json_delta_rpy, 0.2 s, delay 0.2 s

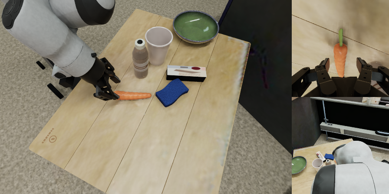R 532 -2 63, 29 29 -91, -68 73 2, 56. Camera 794 -143 542, -30 34 -89, 75 66 0

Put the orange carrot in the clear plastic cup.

{"arm": {"position": {"x": 0.8, "y": 0.4, "z": -4.2}}}
